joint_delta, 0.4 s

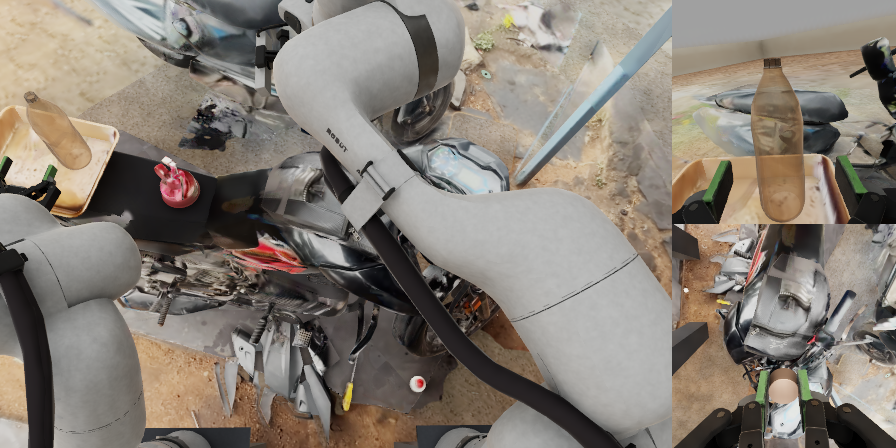R joints 57 1 -29 -84 2 91 -63, 506 -14 1330, 10 8 -99, 99 5 10, 29. L joints -9 37 56 -130 -139 87 148, 597 621 1046, 99 -16 2, -15 -98 -10, 89. Camera 72 1 1928, 40 -3 -92, -1 -100 2

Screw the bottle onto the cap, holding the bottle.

R502500497500500500500471 L494520484555480550467501
